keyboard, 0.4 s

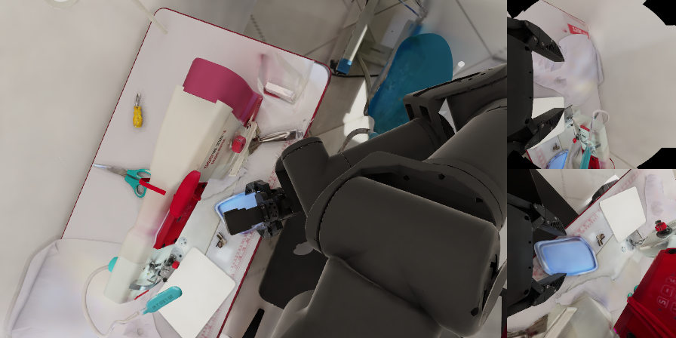R -147 810 -66, -47 87 -16, -31 0 95, 92. L -393 602 -451, -64 56 52, 63 0 77, 108. Camera 816, -18 98 5, 98 18 0

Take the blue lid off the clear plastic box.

R> z16
